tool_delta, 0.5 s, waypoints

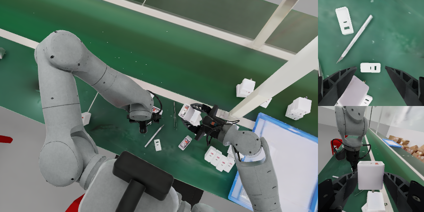R 116 813 223, -72 42 55, 53 -19 83, 56. L -64 992 233, 0 100 0, -100 0 1, 71. Camera 1014, 0 95 30, 100 0 0

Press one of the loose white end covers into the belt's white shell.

R500500500500500500460 L500500506500500500501
